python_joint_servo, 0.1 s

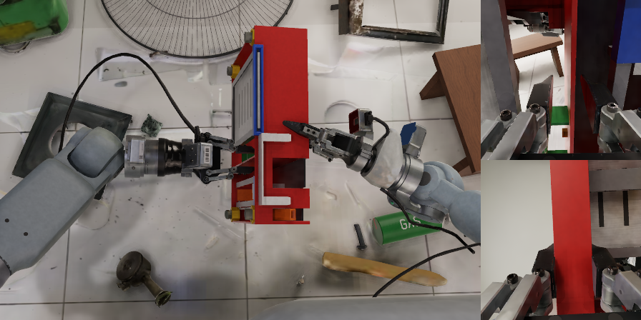R joints -43 45 -33 78 111 -22 -57, 420 -24 358, 33 92 23, 19 18 -97, 25. L joints 37 -44 29 -77 -35 -33 54, 381 18 287, 0 -99 -17, -98 3 -19, 26. Camera 105 62 1183, 30 -1 -96, -2 -100 0
right.servo_j([-0.744, 0.788, -0.577, 1.353, 1.932, -0.388, -1.000])
right.gripper.move(0.025)
left.servo_j([0.643, -0.764, 0.509, -1.345, -0.613, -0.568, 0.939])
left.gripper.move(0.026)

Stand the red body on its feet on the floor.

right.gripper.move(0.000)
left.servo_j([0.646, -0.706, 0.494, -1.333, -0.665, -0.602, 0.991])
